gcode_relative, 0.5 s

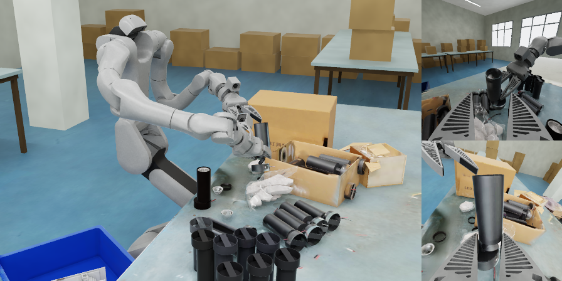R 587 -178 212, 17 81 -56, 97 -6 22, 48. L 503 -46 296, 65 -73 -22, -74 -67 2, 76. Camera 950 -1733 850, -32 88 -34, 94 34 0

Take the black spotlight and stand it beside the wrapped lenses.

T1 G91 G1 X-14.1 Y40.3 Z-1.2 A6.7 B2.5 C-2.9 S35.6
T2 G91 G1 X4.0 Y-8.7 Z-3.0 A-1.0 B1.5 C1.8 S77.0
